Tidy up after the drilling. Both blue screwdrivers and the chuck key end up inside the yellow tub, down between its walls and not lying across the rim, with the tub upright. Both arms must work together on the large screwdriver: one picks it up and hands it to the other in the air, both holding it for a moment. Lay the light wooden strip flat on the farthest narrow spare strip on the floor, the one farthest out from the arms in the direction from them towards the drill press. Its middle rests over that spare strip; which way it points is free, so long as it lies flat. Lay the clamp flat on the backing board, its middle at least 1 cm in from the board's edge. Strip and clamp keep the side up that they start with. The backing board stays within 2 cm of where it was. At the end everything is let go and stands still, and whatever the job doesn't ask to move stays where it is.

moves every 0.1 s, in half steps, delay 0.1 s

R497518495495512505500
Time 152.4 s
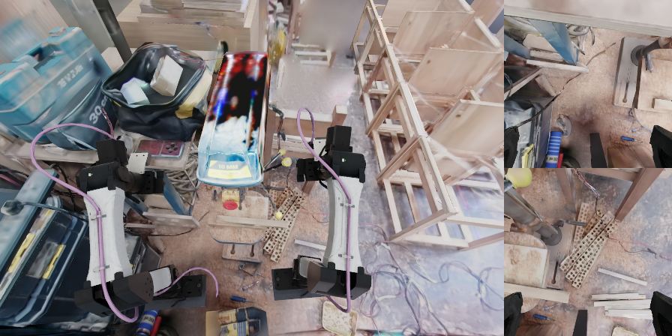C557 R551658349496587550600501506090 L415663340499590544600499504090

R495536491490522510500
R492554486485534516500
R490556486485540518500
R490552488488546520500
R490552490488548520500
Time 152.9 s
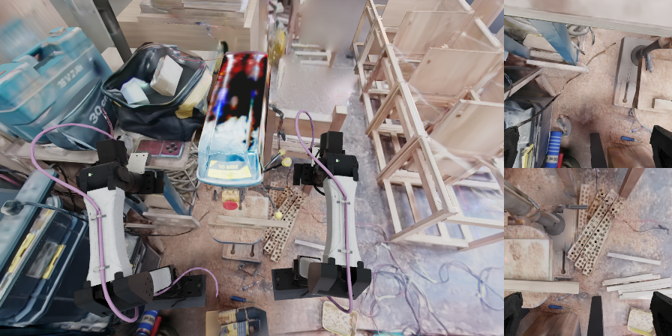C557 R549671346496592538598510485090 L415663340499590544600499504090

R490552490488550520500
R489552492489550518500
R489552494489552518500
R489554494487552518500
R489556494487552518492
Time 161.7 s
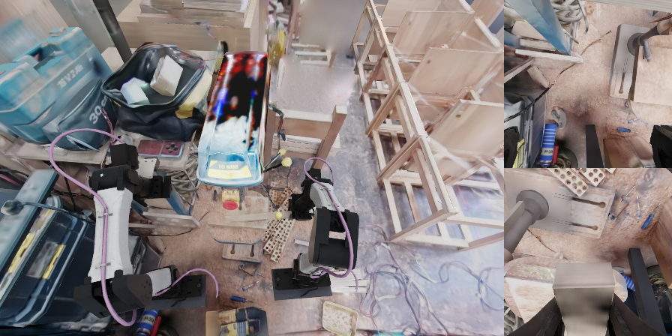C557 R541722336466594497521504402028 L420673338502593537600496503090

R531528530510432510490 L521530494498494500500
R534534537513434508490 L521530494
R535544541513436504490 L521530496500494500500
R537552541512436502490 L521530496498494500500
R535558545512438500490 L520528500498494500500
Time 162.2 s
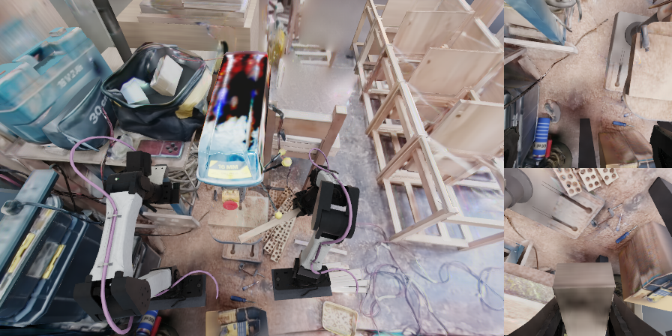C557 R548731342466593485555506416028 L425681336503595532600496504090

R534562549514440499490 L520530500498494500500
R532566550514442499490 L519532497498494498500
R528568550515442497490 L519534497498494498500
R524572549515442497490 L519534497498494500492
R520574546515442497490 L520534500498494500492
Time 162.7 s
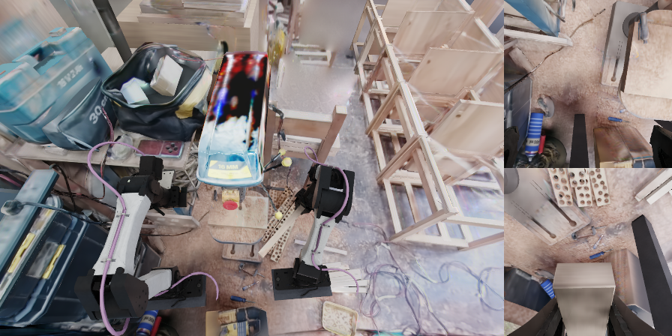C557 R554745350473594479579509439028 L430689335504596528600494505085

R517576542513440498490 L520534500498494500490
R511580539511438498490 L520536500496494499495
R510580534511438498490 L520538500496494499492
R509580530511438498490 L520540500494494499494
R508580524509438497490 L520542500494494499492
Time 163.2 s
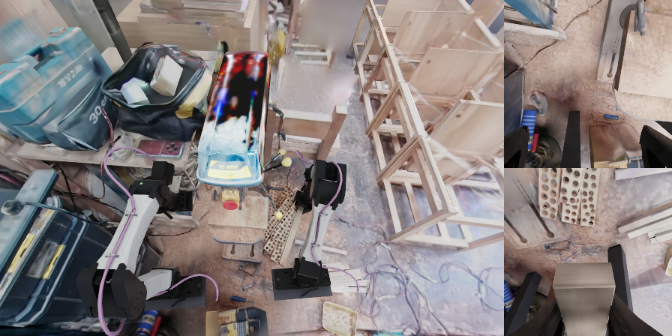C557 R557760354482595474594509467028 L434696335505597525600493506072

R508580522509438497490 L520542500494492499494
R508582514509438497490 L523542498494494499492
R506584509509438497490 L523542498494494499494
R508584503507438497490 L522542500494494501492
R508586501507438497490 L522540500492494501494
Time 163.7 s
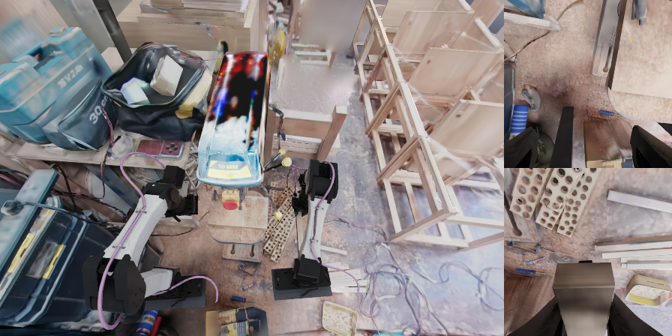C557 R559777354494596472600508505028 L440705334506598520599492508059

R506586499507436497490 L522540504492494501492
R507586495507436497490 L522540504492494501494
R510588492507436497490 L525538509489494502492
R510588488507438497490 L527536511487494502494
R511590482505438497490 L530532524485494503492
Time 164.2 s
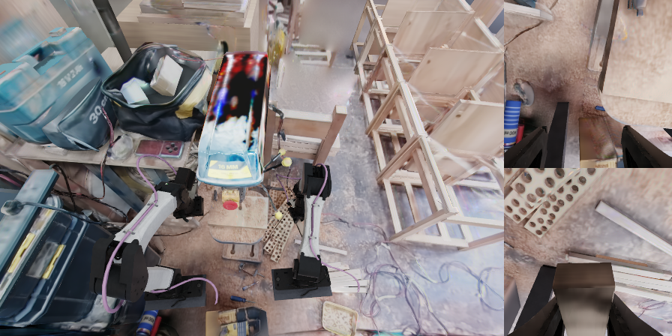C557 R560792352504596473593506536028 L444713334506599513599493509048

R510588475503438496490 L532522534485492505494
R509586471503438496490 L539508556482494507500
R510584469503440496490 L539500564478494508500
R513582470503442496490 L533498567472494507500
R515580472503442496490 L524500557466494506500
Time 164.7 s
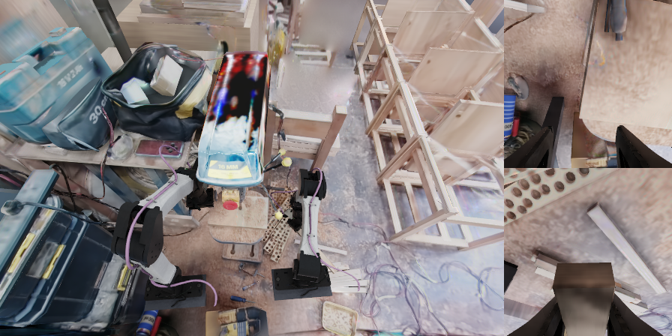C557 R563810345515596477573505568028 L453717350504600501599496511042

R517580471505442497490 L518506546462494505500
R520580469505442495490 L514510535460494505500
R522578467503442494490 L508514522463496504500
R521570471503446494490 L505514509465496504500
R519552483505458497490 L499508494471496503500
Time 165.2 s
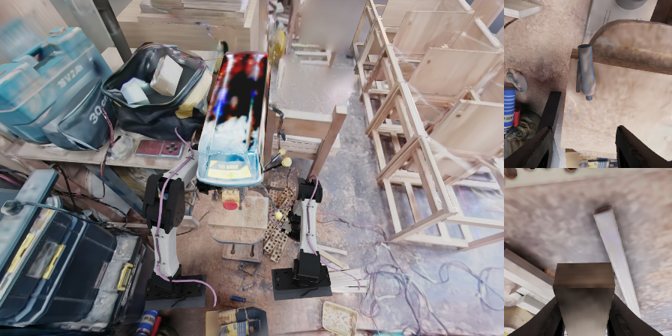C557 R565824338522596483550504587027 L458721362502599487599499512042

R521540494507466497490 L494506489473496503500
R520534502507470495490 L492506486477496502500
R518532499507472495490 L492506490479496502500
R514528490503476496490 L492508488481498503500
R510518488500484498490 L492504486483498503500
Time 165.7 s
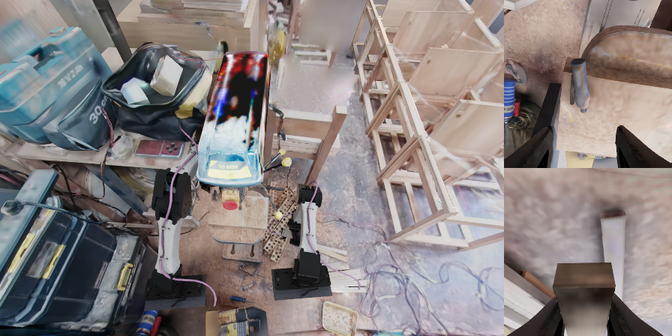C557 R567831336525596489534501594028 L458723365502598480599500513042

R510514490500486498490 L493502484485498503500
R509514494500488498490 L495502485485498503500
R508518489500488498490 L494502487486498501500
R507520483500488498490 L494506489486498501500
R508520479500488498490 L494506489486498501500
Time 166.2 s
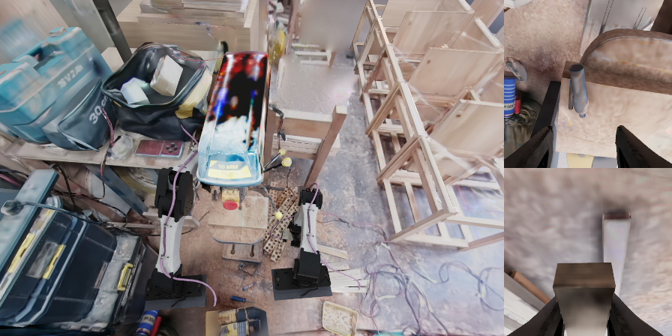C557 R569834336526596492528501596028 L459724366502598478599501513042

R507514483500490498490 L492504486485498503500
R506508489500492498490 L493500484487498502500
R503504494 L491498482487498502500
R503504494 L491498482487498502500
R501504492 L491498482487498502500
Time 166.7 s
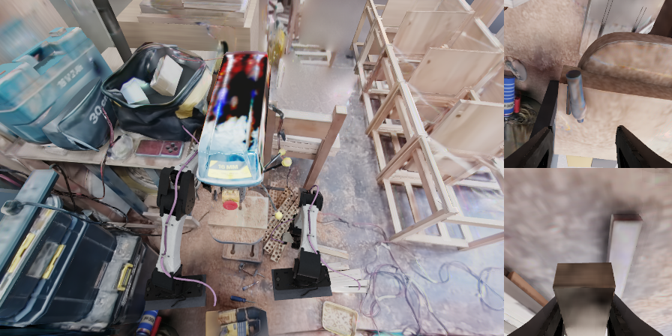C557 R569835335527596493524500597028 L459725366502597477599501513042

R502504490 L491498482489498502500
R502502490 L493498484489498502500
R501502492 L494498487493498503500
L497500491
hold
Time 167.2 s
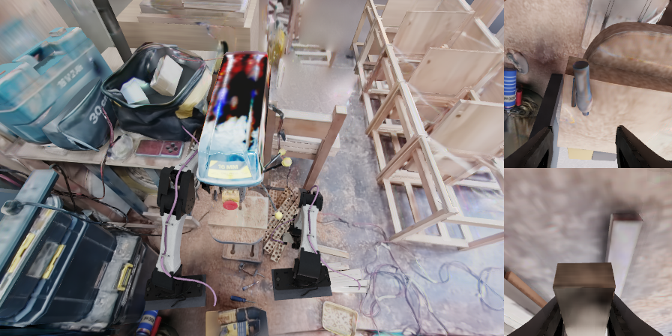C557 R570836335527596494523499597028 L458724364501596472599503514042

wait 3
R506504513 L498508498500502500500
R514508527498502500490 L497514495
R520516538 L495528493
R523520545498502500490 L495538495502504500500
R514514527 L497530504504506501500
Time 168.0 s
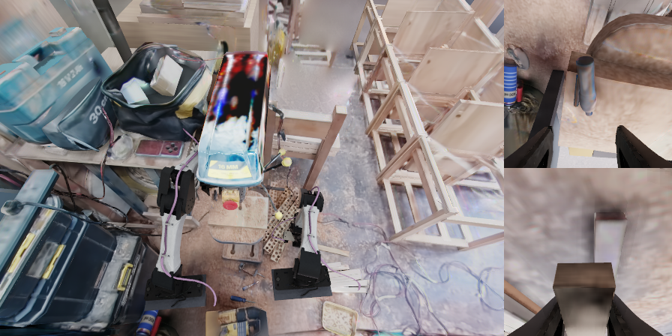C557 R573838342528596496525497597028 L457728361500595469599504514042

R502522498493500503490 L499528508506504499500
R495526481491500503490 L500528510506504499500
R494532479491500503490 L499532504504504499500
R494522487493500503490 L499526504504504499500
R498516500 L499524504504504499500
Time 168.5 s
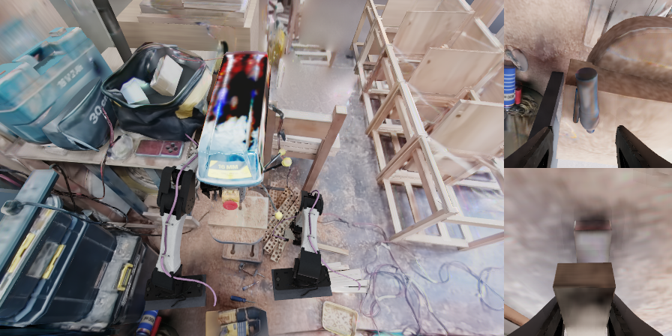C557 R573843340528596493525500597028 L457731361501596470599504514042

R501512506 L501524506504504499500
R501516508 L501524506
R498516502 L501522504
R496514497 L500524502
R496512497 L500524502
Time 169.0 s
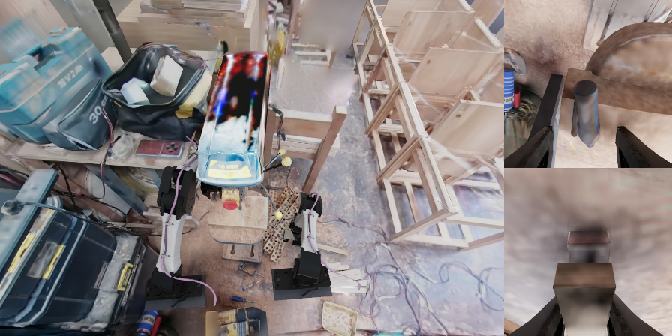C557 R573846341528596494525499597028 L457734361501596471599503514042

R498506500 L500520502
R498504502 L500516502
L500512502
L500512502
L500512502
L500512502
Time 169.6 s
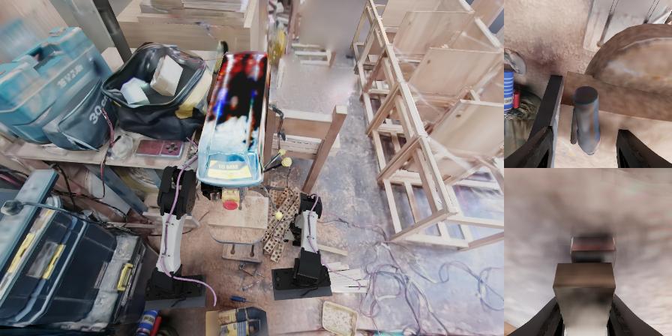C557 R573847341528596493525500597028 L457735361501596472599503514042

L500512502
L500512502
L500512502
L500510502
L500512502
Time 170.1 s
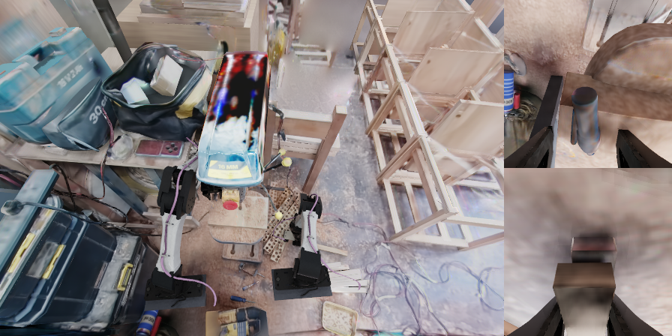C557 R573847341527596492525501597028 L457735361501596472599503513042

L500512502
L500512502
L500506498
L501502494
R500500502500500500540 L501502496502502502460
R500500502500500500540 L501502496500502502460
R500500502500500500534 L494502497501502504481
L494502497499502504482
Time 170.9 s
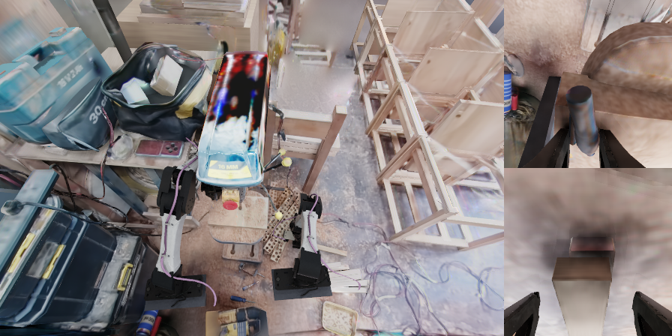C557 R573847342527596493525501597068 L458735361502596472599501513019

L494502497499502504482
L496502497499502504482
L494502497
L494502497
L494502497
L494502497
L494502497
L492502497
L494502497
L494502497
L494500497
L492500497
L492502497
L494502497
L494502497
L494502497
L492502497
R506488513 L494486501
R512476524 L493470505
R512458526 L495448505502502502490
R511438530 L503424507506502499490
R514416537506502499500 L511408494516506489490
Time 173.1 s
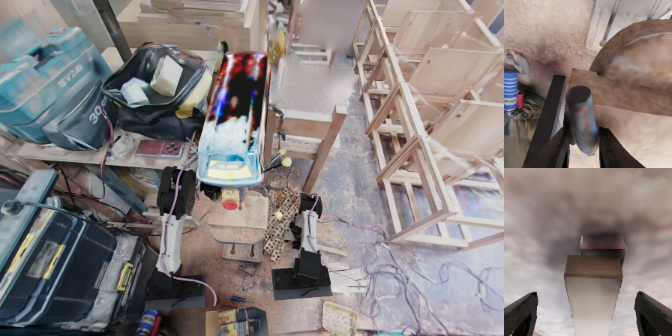C557 R573845340526596489525504597068 L456733361499596471599505512019

R515406541506504499500 L516394480526510482490
R514414535504512501500 L517392460539514474490
R513424531502518502500 L522404455548518470490
R507436518497524506500 L528438454553520467490
R502444500493528507500 L535462462553522463490
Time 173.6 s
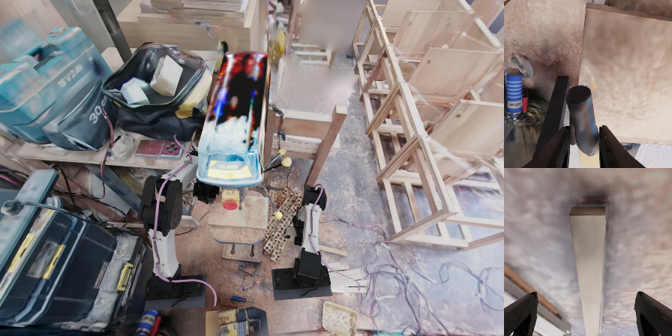C557 R574830341525596485531507595068 L453722345504599487600496503019

R498450489488534508500 L538482470554522461490
R497452485486536510500 L541486477556524459490
R497448483484540511500 L550486482558526458490
R497446485481544513500 L560482484560530458490
R496442489481548513500 L573480487560532462490
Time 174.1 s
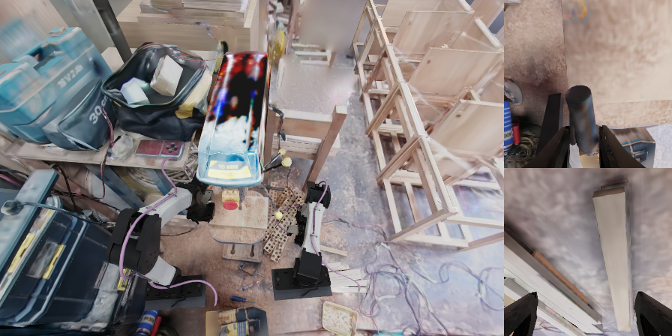C557 R573825335515594469550520584068 L454727328518598507598483487019

R494440489479550513500 L583478488559534464490
R491438482477550514500 L592474494559534468490
R490438478477552516500 L596472497556532469490
R488436476475552516500 L602468500554532471490
R488436476475552516500 L603466504552528473490
